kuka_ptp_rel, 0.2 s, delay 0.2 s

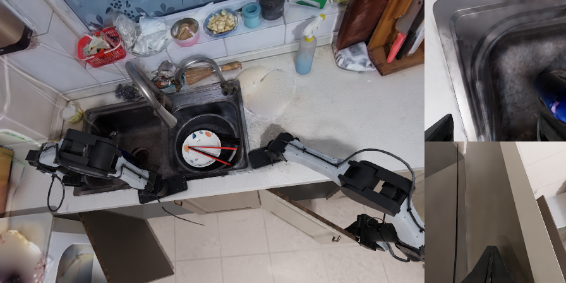R joints -146 154 107 -71 18 -15, -321 -385 -110, 22 51 -83, -82 55 13, 0. L joints 65 90 60 -49 -2 -6, 125 514 80, 4 20 -98, 95 -32 -2, 65. Camera -302 -101 928, 42 9 -90, -24 -95 -21

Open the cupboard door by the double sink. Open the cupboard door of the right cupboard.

R: PTP_REL {A1 0.05, A2 -0.07, A3 -0.16, A4 0.10, A5 -0.02, A6 0.11}
L: PTP_REL {A1 -3.30, A2 -1.97, A3 -0.98, A4 -0.06, A5 -0.11, A6 -0.65}
L: GRIP(65.9)
